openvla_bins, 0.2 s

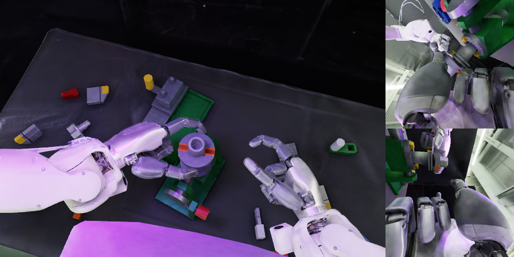R 111 52 621, -90 -44 4, -29 51 -81, 46, tips -49 -66 202, -45 -119 202, -21 -75 99, -2 -79 92, 15 -87 82. L 1 50 646, 85 34 39, 18 -90 38, 68, tips -56 60 201, -57 144 201, -20 75 102, 0 77 96, 19 83 84. Camera 796, 0 -40 -92

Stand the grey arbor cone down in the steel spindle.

128 128 128 128 128 128 129 128 128 128 128 128 128 128 128 128 128 128 128 128 128 128 128 129 130 128 128 128 68 128 128 128 128 128 128 128 128 128 128 128 128 128 128 128
